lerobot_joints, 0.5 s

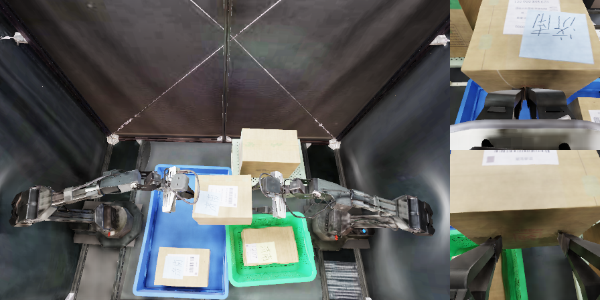R joints -13 -31 27 14 45 -18, 47 -110 309, 1 76 -65, 100 -2 -1, 64. L joints 17 -29 27 -17 46 22, 58 110 298, -2 -75 -66, -100 2 2, 0. Camera -166 8 1139, 44 -1 -90, 1 -100 2
{"right_j1.pos": -13.4, "right_j2.pos": -31.1, "right_j3.pos": 26.9, "right_j4.pos": 14.1, "right_j5.pos": 45.1, "right_j6.pos": -18.1, "right_grip.pos": 100, "left_j1.pos": 16.8, "left_j2.pos": -28.7, "left_j3.pos": 26.6, "left_j4.pos": -17.0, "left_j5.pos": 46.5, "left_j6.pos": 22.3, "left_grip.pos": 0}

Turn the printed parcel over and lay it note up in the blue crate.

{"right_j1.pos": -9.6, "right_j2.pos": -26.8, "right_j3.pos": 24.8, "right_j4.pos": 9.7, "right_j5.pos": 41.7, "right_j6.pos": -13.5, "right_grip.pos": 100, "left_j1.pos": 14.9, "left_j2.pos": -31.1, "left_j3.pos": 29.6, "left_j4.pos": -15.7, "left_j5.pos": 44.5, "left_j6.pos": 21.1, "left_grip.pos": 0}
